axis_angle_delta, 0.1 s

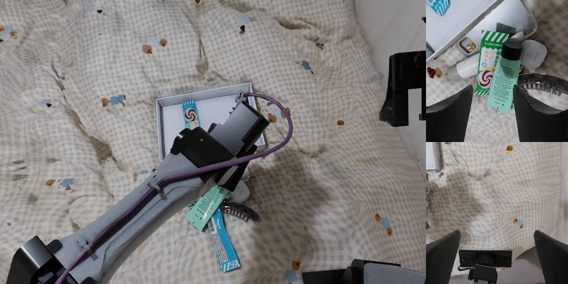R 273 -303 340, 49 -1 -87, 1 -100 1, 87. L 258 13 144, 35 -13 -93, -55 -83 -9, 47. Camera 67 27 810, 36 -2 -93, -9 -100 -2

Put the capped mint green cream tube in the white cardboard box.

right position: 0.0 0.0 0.0
left position: -2.1 -0.4 -1.5; rotation: 0.24 -0.32 -0.92 7.5; gripper: 4.7
